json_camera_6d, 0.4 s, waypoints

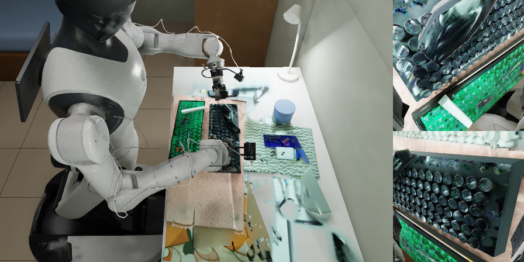R 141 98 1271, 40 7 92, 1 100 -8, 120. L 113 -142 1458, 15 98 12, -24 15 -96, 120. Camera 1116, 1 -64 -77
{"right": {"position": [0.141, 0.098, 1.271], "rotation": [0.918, -0.037, -0.396, 0.007, 0.997, -0.078], "gripper": 0.120}, "left": {"position": [0.113, -0.142, 1.458], "rotation": [0.961, -0.113, -0.254, -0.237, 0.149, -0.960], "gripper": 0.120}}

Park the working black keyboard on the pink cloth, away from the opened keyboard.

{"right": {"position": [0.143, 0.104, 1.279], "rotation": [0.918, -0.029, -0.396, -0.005, 0.996, -0.085], "gripper": 0.120}, "left": {"position": [0.116, -0.138, 1.467], "rotation": [0.961, -0.114, -0.254, -0.236, 0.151, -0.960], "gripper": 0.120}}
